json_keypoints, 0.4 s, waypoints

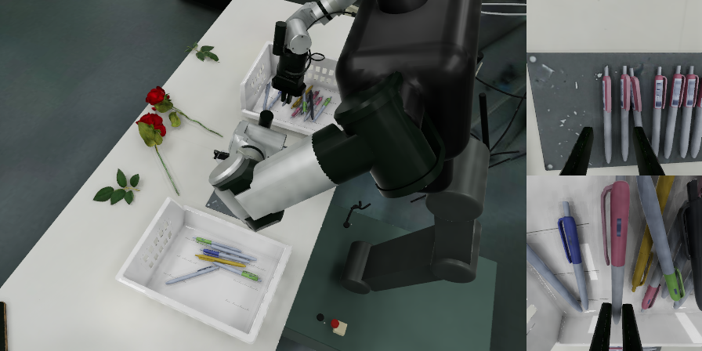R 293 -308 50, 3 18 -98, -99 16 0, 10. L 290 50 44, 17 -6 -98, -3 -100 5, 44. Camera 38 609 1007, 19 -52 -84, -94 -35 0
{"right": {"points": [290.1, -329.1, 168.5, 307.9, -310.4, 50.4, 278.7, -305.7, 50.4]}, "left": {"points": [269.5, 56.5, 161.7, 289.0, 17.7, 45.3, 290.9, 82.0, 42.0]}}

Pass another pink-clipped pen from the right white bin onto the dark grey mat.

{"right": {"points": [289.1, -328.7, 168.2, 302.3, -309.5, 50.0, 282.6, -306.4, 50.0]}, "left": {"points": [265.1, 65.8, 211.8, 269.1, -20.6, 122.3, 267.9, 37.3, 90.7]}}
